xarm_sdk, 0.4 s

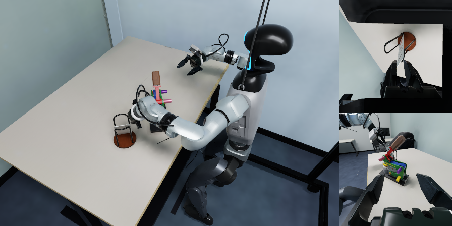R 314 -106 184, 33 93 -17, 94 -33 0, 70. L 339 274 174, 55 -9 -83, -75 39 -54, 16. Camera -94 711 843, 35 -59 -73, -86 -52 1
right.set_servo_cartesian([314.2, -105.6, 184.3, 179.2, -80.0, 71.4])
right.set_gripper_position(731)
left.set_servo_cartesian([339.0, 274.3, 173.7, -146.8, 8.6, -112.0])
left.set_gripper_position(165)

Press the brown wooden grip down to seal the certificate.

right.set_servo_cartesian([314.1, -105.6, 184.3, 179.6, -79.9, 71.1])
right.set_gripper_position(733)
left.set_servo_cartesian([329.8, 250.4, 175.6, -146.5, -10.6, -105.5])
left.set_gripper_position(182)
